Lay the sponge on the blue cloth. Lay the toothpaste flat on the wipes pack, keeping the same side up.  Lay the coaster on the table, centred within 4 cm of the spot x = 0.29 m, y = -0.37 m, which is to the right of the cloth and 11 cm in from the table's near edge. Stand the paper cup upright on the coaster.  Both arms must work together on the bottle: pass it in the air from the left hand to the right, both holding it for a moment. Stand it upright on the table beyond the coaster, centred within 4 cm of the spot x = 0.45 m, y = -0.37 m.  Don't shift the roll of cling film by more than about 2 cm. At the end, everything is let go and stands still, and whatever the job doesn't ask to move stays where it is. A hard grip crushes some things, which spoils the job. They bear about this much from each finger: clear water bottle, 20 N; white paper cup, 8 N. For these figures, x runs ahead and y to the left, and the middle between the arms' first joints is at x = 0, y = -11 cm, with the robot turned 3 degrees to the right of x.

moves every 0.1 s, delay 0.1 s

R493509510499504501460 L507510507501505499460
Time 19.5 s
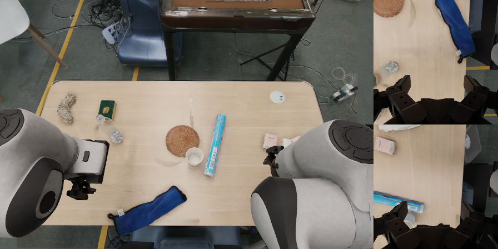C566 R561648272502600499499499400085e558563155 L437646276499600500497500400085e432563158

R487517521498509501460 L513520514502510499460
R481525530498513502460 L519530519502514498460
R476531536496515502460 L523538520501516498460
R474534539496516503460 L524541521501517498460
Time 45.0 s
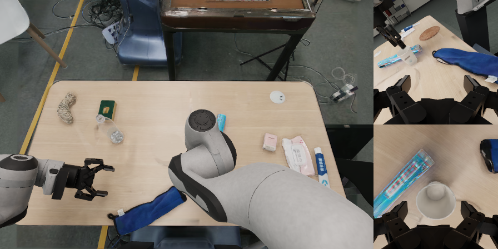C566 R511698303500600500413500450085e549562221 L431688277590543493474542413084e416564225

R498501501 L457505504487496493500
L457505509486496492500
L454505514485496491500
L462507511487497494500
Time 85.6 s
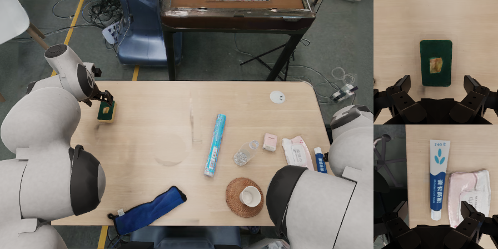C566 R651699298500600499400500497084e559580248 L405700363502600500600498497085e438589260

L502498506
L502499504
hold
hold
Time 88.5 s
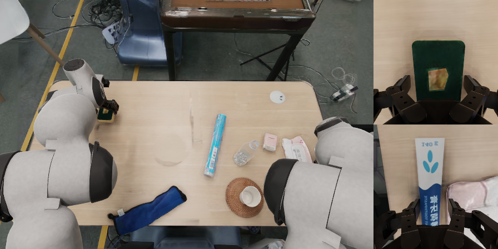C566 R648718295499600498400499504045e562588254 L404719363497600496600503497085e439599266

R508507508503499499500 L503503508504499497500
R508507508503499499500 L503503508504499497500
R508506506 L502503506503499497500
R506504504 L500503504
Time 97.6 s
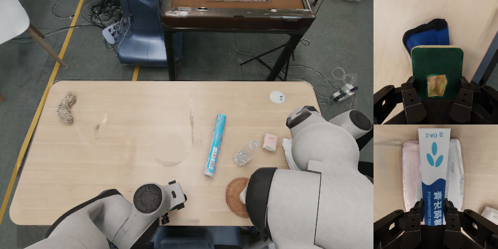C566 R627715311500600500400500494029e552584251 L478713259500600500536500407055e443557208

L505500506
L503501503
hold
hold
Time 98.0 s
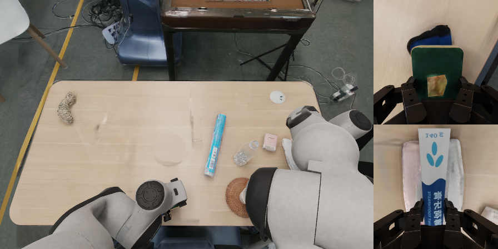C566 R627715311500600500400500494029e552584251 L480713260500600500535500406055e444557209

hold
L498499499
L498499499
L498499499
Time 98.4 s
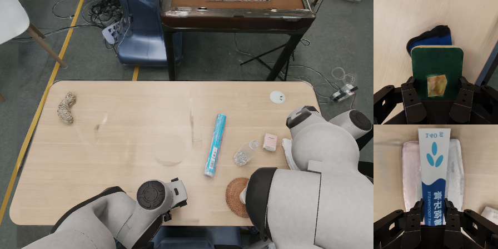C566 R627715311500600500400500494029e552584251 L480713260500600500535500406055e444557209

L498499499
L498499499
L498499499
L498499499
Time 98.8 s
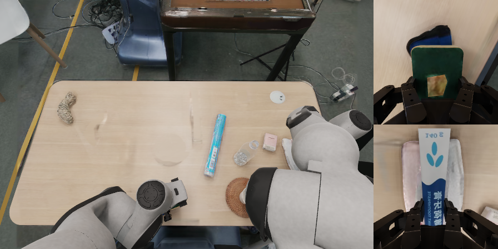C566 R627715311500600500400500494029e552584251 L480713260500600500535500406055e444557209

L499499499
hold
hold
hold
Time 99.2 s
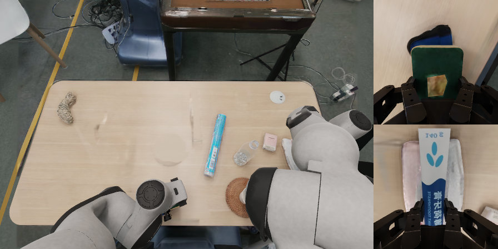C566 R627715311500600500400500494029e552584251 L480713260500600500535500406055e444557209

hold
hold
hold
hold
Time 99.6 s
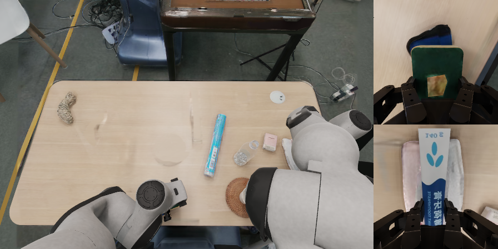C566 R627715311500600500400500494029e552584251 L480713260500600500535500406055e444557209

hold
R500500500499500500540 L499499500500500500530
R500500500499500500540 L500499500500500500530
R500500500499500500540 L500500500500500500529
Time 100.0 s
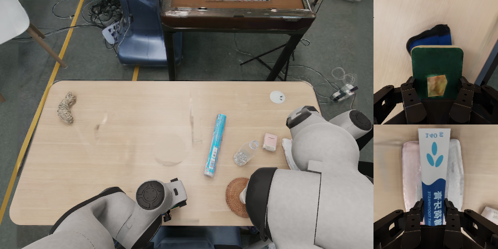C566 R627715311500600500400500494038e552584251 L479713260500600500535500406065e444557209

R500500500500500500540 L500500500500501500520
R500500501500500500538 L500500500500501500512
R499500501500500500528
R499500501500500500519
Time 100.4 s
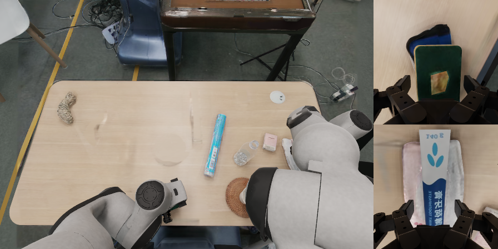C566 R627715311500600500400500494074e552584251 L480713260500600500535500406085e444557209

R499500501500500500510
hold
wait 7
R500478500 L500478500
R500456500 L500455500
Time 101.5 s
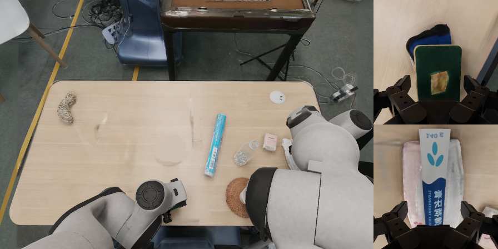C566 R627715311500600500400500493084e552583250 L479712260500600499535499406085e441557205

R500435500 L501434502
R498423500 L501420504
R496442499 L500437504504499499500
R494467497501502502500 L499460503504499500500
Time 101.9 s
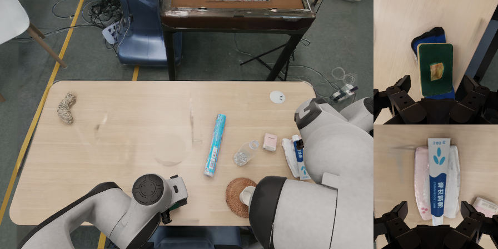C566 R629695312501600500400501493084e552577244 L480695260500600497534497406085e431555193

R494489495 L497483501503499501500
R496502493 L496498499
R497505493 L497504499501498502500
R498504494 L497504501501498502500
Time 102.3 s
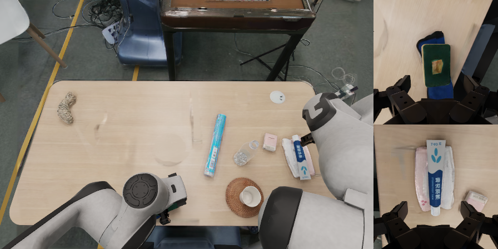C566 R627692312499600500400499493084e552573239 L480690260501600499534499406085e424556184

R500502496 L499502502
R502500499 L500501503
R503500500 L501501503
R503500501 L501501503
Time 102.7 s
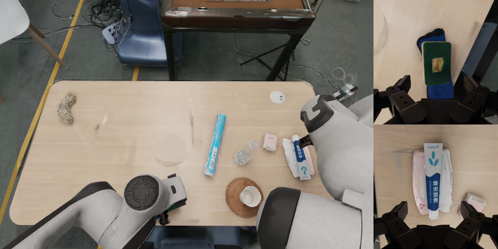C566 R627693311499600499400499494084e552573239 L479690260500600500535500406085e424556184

R503500501 L502501503
R502500501 L502501503
R502500501 L502500502
R501501501 L501500502
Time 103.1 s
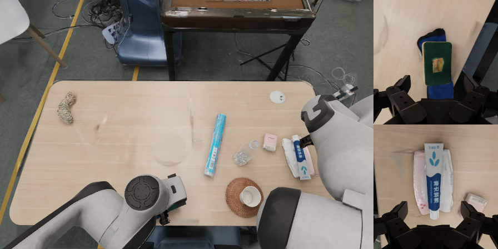C566 R627692311499600499400499494084e552573239 L479690260500600500535500406085e424556185

L501499501
hold
hold
hold
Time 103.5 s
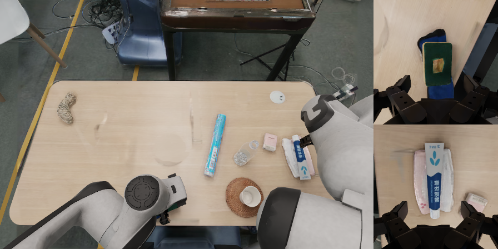C566 R627692311500600500400500494084e552573239 L479690260500600500535500406085e425556185

hold
hold
hold
hold
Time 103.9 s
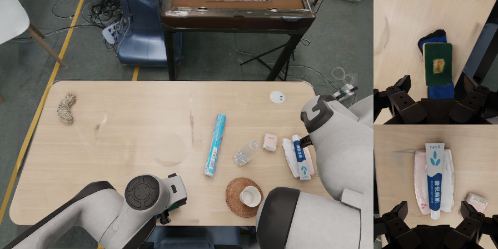C566 R627693311500600499400500494084e552573239 L480690260500600500535500406085e425556185

hold
hold
hold
hold
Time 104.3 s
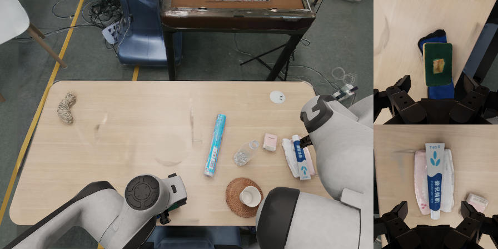C566 R627693311500600499400500494084e552573239 L480690260500600500535500406085e425556185

hold
hold
hold
hold
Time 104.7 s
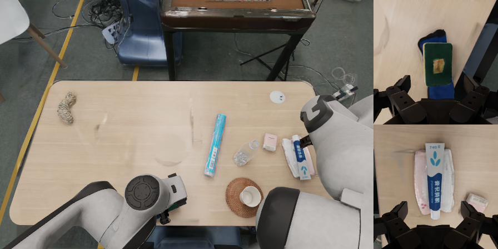C566 R627693311500600499400500494084e552573239 L480690260500600500535500406085e425556185

done
